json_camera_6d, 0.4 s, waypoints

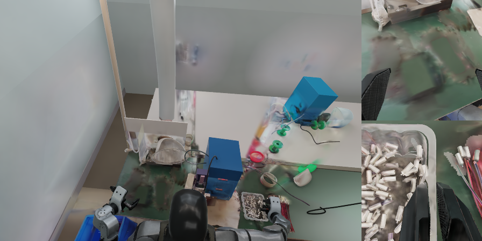R 464 475 956, 1 0 100, 99 11 -1, 8. L -236 354 825, 40 -12 91, 87 35 -34, 82. Camera 1047, 3 -66 -75
{"right": {"position": [0.464, 0.475, 0.956], "rotation": [0.109, -0.994, -0.005, 0.994, 0.109, -0.014], "gripper": 0.008}, "left": {"position": [-0.236, 0.354, 0.825], "rotation": [0.272, -0.930, -0.245, 0.873, 0.346, -0.344], "gripper": 0.082}}

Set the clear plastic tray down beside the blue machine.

{"right": {"position": [0.468, 0.475, 0.957], "rotation": [0.099, -0.995, 0.001, 0.995, 0.099, -0.030], "gripper": 0.000}, "left": {"position": [-0.236, 0.354, 0.825], "rotation": [0.272, -0.930, -0.245, 0.873, 0.346, -0.344], "gripper": 0.082}}
